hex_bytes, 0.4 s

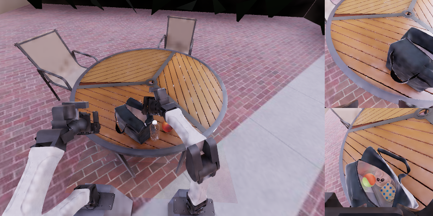R -73 623 489, -53 59 61, 84 41 34, 55. L -334 577 348, -4 65 76, 100 0 5, 74. Camera 883, 3 76 64, 100 -3 0

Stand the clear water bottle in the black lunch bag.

6A193861B8B883C4BC3F9800800800800800800000
